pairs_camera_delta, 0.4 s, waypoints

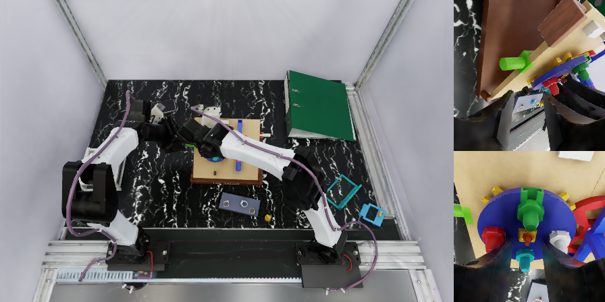R -41 -12 977, 4 -20 98, 99 -10 -6, 36. L -146 -27 977, 61 1 79, 67 -55 -50, 37. Camera 968, -1 -51 -86

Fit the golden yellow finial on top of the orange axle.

R: position x=+5 y=-31 z=-52 rotation rx=+3.3 ry=-0.9 rz=+2.2 grip=+1 | L: position x=+0 y=+0 z=+0 rotation rx=-0.1 ry=+0.0 rz=+0.1 grip=+1
